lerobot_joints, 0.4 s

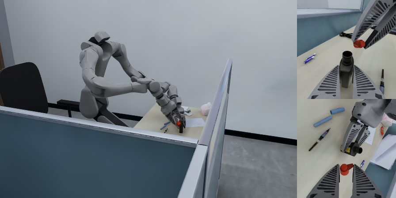R joints -17 -54 -69 -110 -25 -12 54, 600 -71 112, 44 34 -83, 61 56 55, 41. L joints 52 23 23 -81 -6 22 -47, 611 -1 46, 42 -75 -51, -86 -51 2, 39. Camera 972 -1663 869, -32 88 -34, 94 35 0
{"right_j1.pos": -16.8, "right_j2.pos": -54.3, "right_j3.pos": -69.5, "right_j4.pos": -110.3, "right_j5.pos": -24.7, "right_j6.pos": -11.8, "right_j7.pos": 54.3, "right_grip.pos": 34, "left_j1.pos": 52.3, "left_j2.pos": 23.0, "left_j3.pos": 22.9, "left_j4.pos": -80.9, "left_j5.pos": -6.3, "left_j6.pos": 22.5, "left_j7.pos": -47.4, "left_grip.pos": 32}

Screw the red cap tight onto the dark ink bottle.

{"right_j1.pos": -18.8, "right_j2.pos": -53.6, "right_j3.pos": -59.0, "right_j4.pos": -98.9, "right_j5.pos": 3.6, "right_j6.pos": -12.4, "right_j7.pos": 54.4, "right_grip.pos": 0, "left_j1.pos": 54.4, "left_j2.pos": 22.1, "left_j3.pos": 21.8, "left_j4.pos": -83.9, "left_j5.pos": -6.6, "left_j6.pos": 25.3, "left_j7.pos": -44.4, "left_grip.pos": 0}
